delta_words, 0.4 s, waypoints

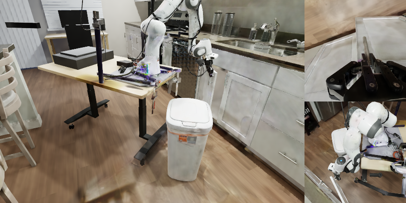R 553 559 1514, 31 95 2, -6 0 100, 14. Camera 314, 0 49 87, 100 0 0

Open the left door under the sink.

R left 75 up 1 away 5 cw 9 tipleft 4 close 13
